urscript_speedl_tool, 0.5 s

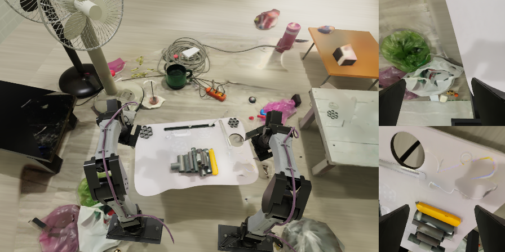R 310 855 445, 7 95 31, 37 26 -89, 86. L -281 862 463, -3 96 28, 98 8 -19, 87. Camera 985, 2 84 55, 100 -2 0

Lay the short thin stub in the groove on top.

speedl(in_tool([0.000, 0.000, 0.000, 0.00, 0.00, 0.00]), a=5) # right
rq_move(1) # right
speedl(in_tool([-0.004, -0.033, 0.005, 0.05, 0.01, -0.12]), a=5) # left
rq_move(0) # left
